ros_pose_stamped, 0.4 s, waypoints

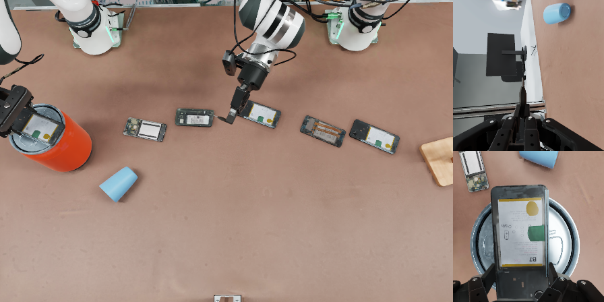R 468 -590 222, 0 2 -100, 92 -39 -1, 76. L 469 23 231, 86 -46 -23, -21 9 -97, 10. Camera 856 27 1047, -33 -2 -94, 0 100 -2
right_pose: {position: {x: 0.4680, y: -0.5901, z: 0.2220}, orientation: {x: -0.835, y: -0.550, z: -0.005, w: 0.007}}
right_gripper: {position: 0.0764}
left_pose: {position: {x: 0.4694, y: 0.0228, z: 0.2310}, orientation: {x: -0.410, y: 0.667, z: -0.536, w: 0.315}}
left_gripper: {position: 0.0098}

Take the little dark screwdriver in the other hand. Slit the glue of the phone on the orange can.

right_pose: {position: {x: 0.4676, y: -0.5936, z: 0.2161}, orientation: {x: -0.833, y: -0.553, z: 0.001, w: 0.001}}
right_gripper: {position: 0.0447}
left_pose: {position: {x: 0.4691, y: 0.0230, z: 0.2303}, orientation: {x: -0.409, y: 0.668, z: -0.536, w: 0.314}}
left_gripper: {position: 0.0000}
